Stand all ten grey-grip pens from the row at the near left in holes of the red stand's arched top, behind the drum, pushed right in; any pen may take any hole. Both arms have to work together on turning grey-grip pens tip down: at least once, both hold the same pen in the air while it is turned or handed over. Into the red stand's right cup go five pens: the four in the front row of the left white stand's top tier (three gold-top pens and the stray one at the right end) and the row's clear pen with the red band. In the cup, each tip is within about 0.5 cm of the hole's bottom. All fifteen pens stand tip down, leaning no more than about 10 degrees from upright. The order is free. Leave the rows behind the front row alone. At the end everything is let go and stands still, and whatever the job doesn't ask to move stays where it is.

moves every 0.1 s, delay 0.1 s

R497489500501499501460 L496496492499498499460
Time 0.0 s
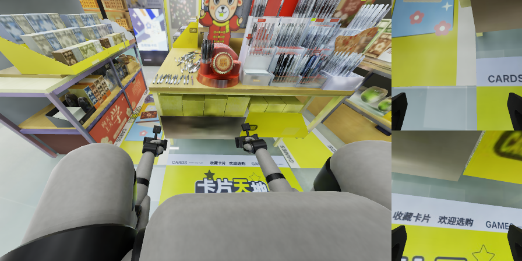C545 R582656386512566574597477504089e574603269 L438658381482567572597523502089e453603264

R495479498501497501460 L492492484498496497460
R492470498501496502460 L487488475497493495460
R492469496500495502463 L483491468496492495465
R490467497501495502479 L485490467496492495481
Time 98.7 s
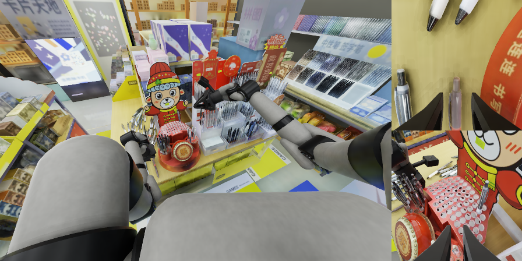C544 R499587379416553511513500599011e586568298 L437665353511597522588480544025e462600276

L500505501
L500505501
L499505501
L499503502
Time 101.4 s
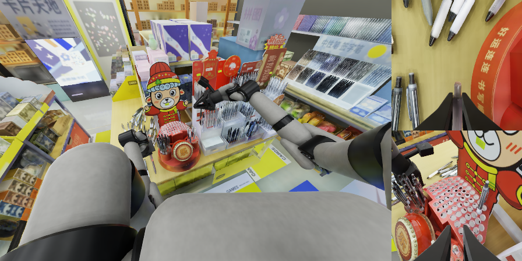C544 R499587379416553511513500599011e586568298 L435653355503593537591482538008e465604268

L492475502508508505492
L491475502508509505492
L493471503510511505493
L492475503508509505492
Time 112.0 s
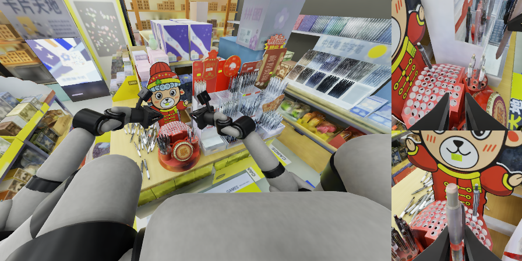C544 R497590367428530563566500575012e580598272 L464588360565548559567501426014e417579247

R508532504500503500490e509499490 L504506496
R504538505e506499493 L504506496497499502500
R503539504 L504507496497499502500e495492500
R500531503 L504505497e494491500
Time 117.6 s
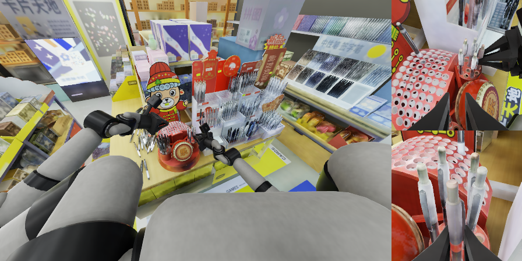C544 R499632371430527566569499572011e576603264 L469595357559556558570500429014e414574247

R501502500499500500514 L492504502500497500500
R501501499500500500512 L484509503500493500500
R506498495500500500510 L475516505499489500500
R512495490 L469523505498486500500
R513495489 L471520505498488500500
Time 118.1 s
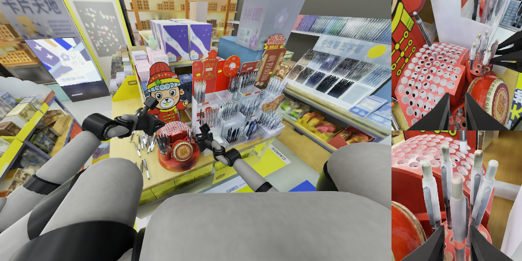C544 R499632370430527566568499573022e577603263 L463598358553557563576501435014e415575246

R513487491498500498500 L472520505498488500500e503505493
R513477493497498497500 L468520507498486501500e503505494
R511470494498498497500 L469521506499486500500
R509467499498497496500 L472520503498488500500
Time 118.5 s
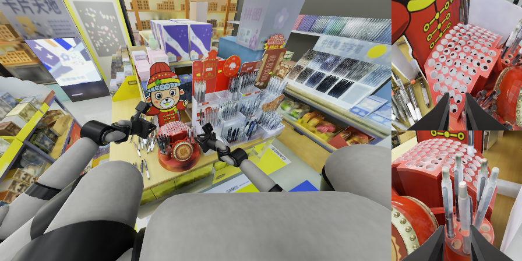C544 R502626365429530563566500575022e583601261 L450605361539559571587501450014e416578243

R504465500497496496500 L471523502497488500500
R503461502497496496500 L469522503498487500500
R502473503499497498500 L480516501498491500500
R501476504499495498500 L481518496497492501513
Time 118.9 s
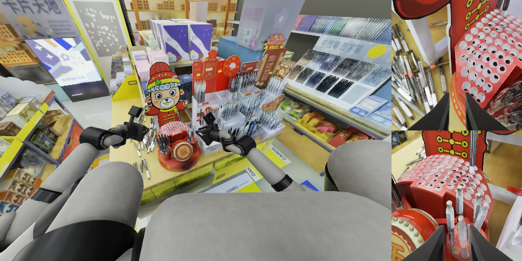C544 R503612364427535558562499578022e588597265 L440612362528560575594500465014e418581242

R500474506497492496500 L475522493495490501513
R500467507496491495500 L469529490493488501508
R501468509500495497500 L480520492495492501500
R500478508500493498489 L482517491496493501500
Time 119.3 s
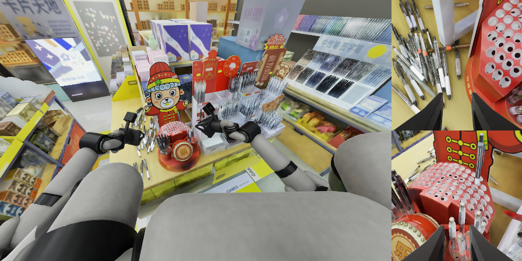C544 R503603366423541550554499584022e590591273 L431619360518565573597499476025e420584241

R498486508497490497489 L477522488494491501500
R499484512497489495494 L472528485492489501500e502502495
R499481510500493497500 L482520489494493500500e500500496
R497484509499492498500 L483519489495494500500
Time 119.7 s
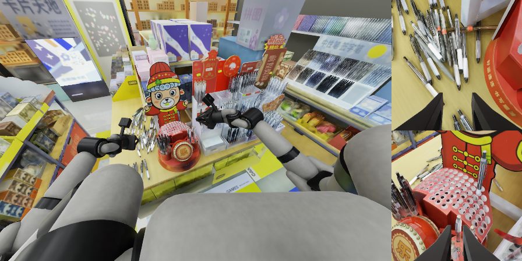C544 R502597370420545539543498590010e591584281 L422626356509570571599500488025e421585240

R496489509498490498500 L478523486493492500500
R497487513498489497500 L472529482491489500500
R497484510501493498500 L483518488494493499500
R496485510501492498500 L484516488495492499500
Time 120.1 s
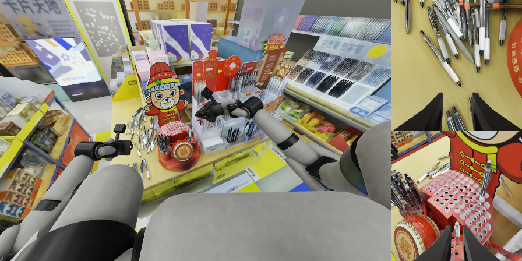C544 R501593373417549527532500595010e591578288 L414634351501576565600501498025e421585239

R496489511499489497500 L478519485493490500500
R497489513499489497500 L474521484492489500500
R496483512501491498500 L475519484492489499500e511511505
R495486508501493499500 L474517485492487499500e513513507
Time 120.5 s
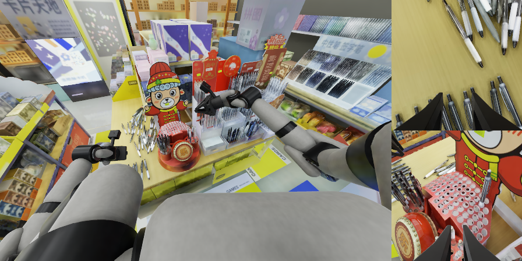C544 R500591377416552515519501598010e589571294 L406641345493582556599501511025e423587240

R496491505500495499500 L477515487493489499500
R499495503 L476514486493489500500
R499498501 L473515484492488500500
L477514486493489500500e512510511
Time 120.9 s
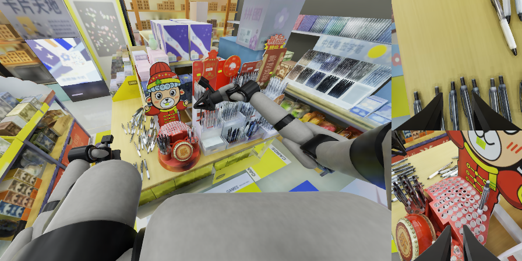C544 R499588379416553511513501599010e587567298 L396647339486588546597502526025e426590243

L480515488492490499500e512508516
L483517490492490497500
L483516491492492498500
L490516495492495498500
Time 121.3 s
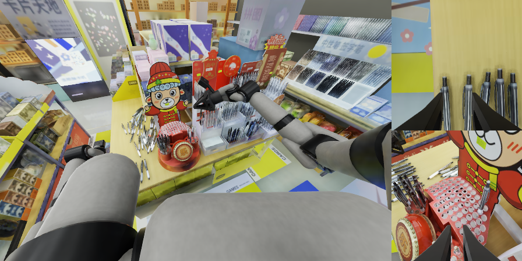C544 R499588379416553511513501599010e587567298 L387653334481592533592504539025e429592249

L494516498491497497500
L496513500492498497500
L497509501494499498500e502495519
L498507501496500498500e503497515
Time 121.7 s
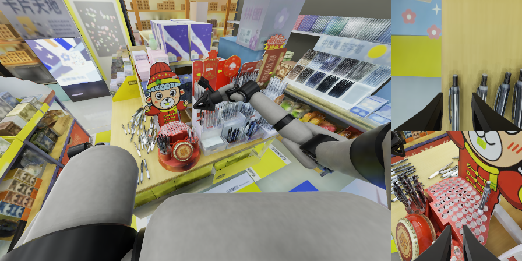C544 R499588379416553511513501599010e586567298 L384659332483596522590506543025e428589256

L502507501498500498500
L502507500497500498500
L502509500496500498500
L501509501496500497500
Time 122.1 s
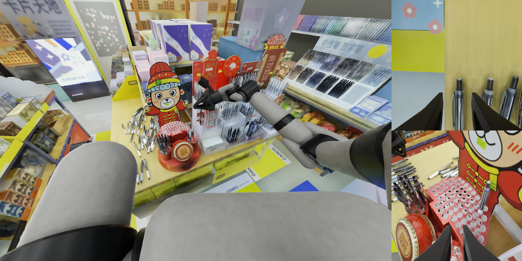C544 R499588379416553511513501599010e586567298 L383661332485597517590506543025e428588261

L500507502497500498500
L499503502
L500500503
hold
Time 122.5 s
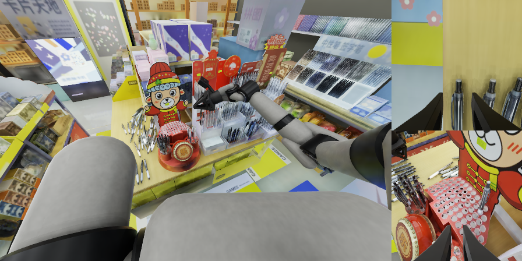C544 R499588379416553511513501599010e586567298 L383663332487598513590506543025e428586264

hold
hold
hold
hold
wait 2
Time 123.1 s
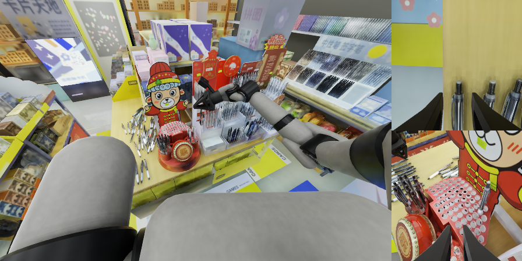C544 R499588379416553511513501599010e586567298 L383663333487598514590506543025e428586264

hold
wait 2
L501503499
L503505499
L503506499
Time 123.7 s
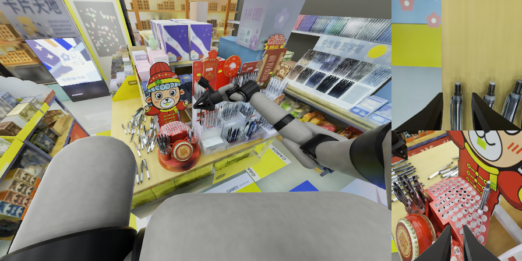C544 R499588379416553511513501599010e586567298 L383664333487598514590506543025e428586265

L502506499
L500505498
L500504500
L500504501
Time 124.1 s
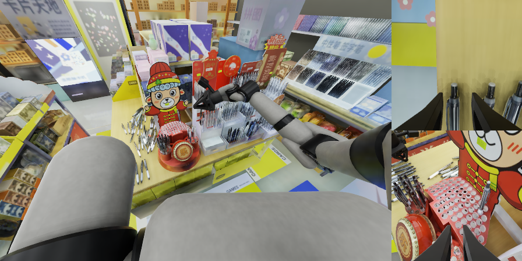C544 R499588379416553511513501599010e586567298 L384667332487598513590506543025e429586265

L500503501
L500502501
L499502500
L500502501
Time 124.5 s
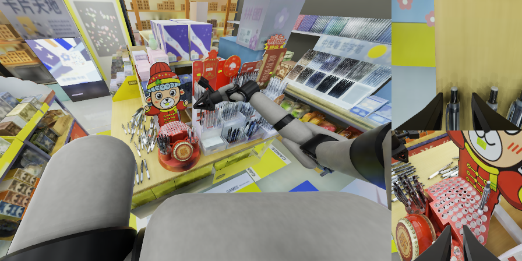C544 R499588379416553511513501599010e586567298 L384668332487598513590506543025e429586266

hold
hold
hold
L500501499500500500474
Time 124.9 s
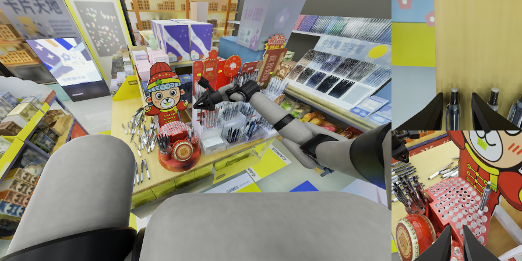C544 R499588379416553511513501599010e586567298 L384668333487598513590506543025e429586266

L500501499500500500474
L499500498499500500486
L499500498499500500490
L498500498499500500490
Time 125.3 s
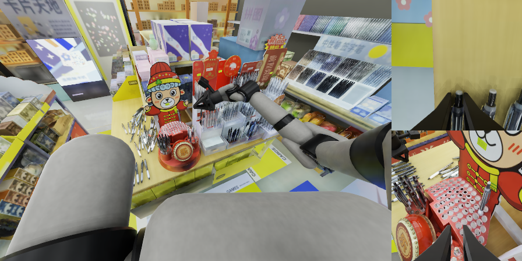C544 R499588379416553511513501599010e586567298 L384669333488598514590505543011e429586266

L499500498500500500490
L498501497
L498500498
L499494499503500502490
L499487500506500503490
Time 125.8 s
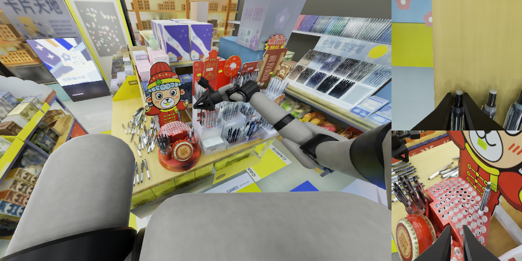C544 R499588379416553511513501599010e586567298 L384668333488598515590505543011e429586265

L504476502511500505490
L510469504514502506490
L519464510516503505490
L528467514517504504490
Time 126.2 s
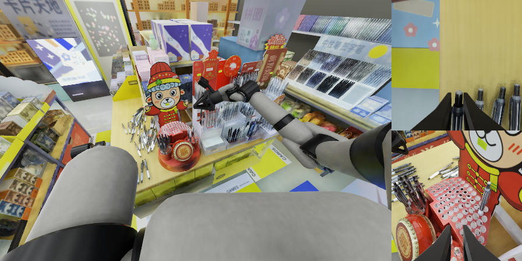C544 R499588379416553511513501599010e586567298 L385656337479592532591506542011e431593254

L532465519518505504490e525521478
L529462519518505504490e526519482
L529461520519505504490
L528461521519505504490
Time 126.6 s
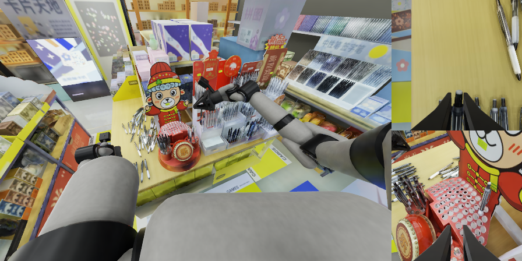C544 R499588379416553511513501599010e586567298 L397641346477580556593502536011e439600246

L527462518518505504490
L526460518518505504490
L526461517518505504490e518508490
L527462516519506504490e517508491
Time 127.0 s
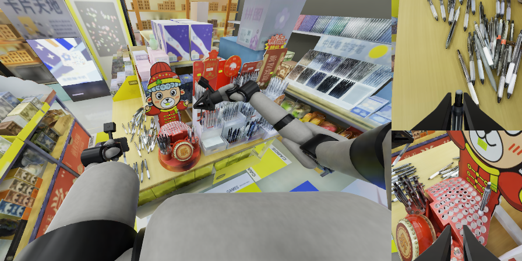C544 R499588379416553511513501599010e586567298 L407625354477561576596500529011e444604240

L530464515519507502490
L528465513518507502490
L527464513518507502490
L528464513518508502490
